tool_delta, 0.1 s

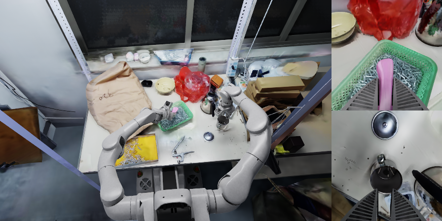R 388 1230 780, 18 97 15, -64 0 77, 25. L 15 1282 847, 32 77 56, 87 0 -50, 27. Camera 1378, -2 83 56, 100 3 0

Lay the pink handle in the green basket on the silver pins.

R500500500500500500499 L503499501500500501473
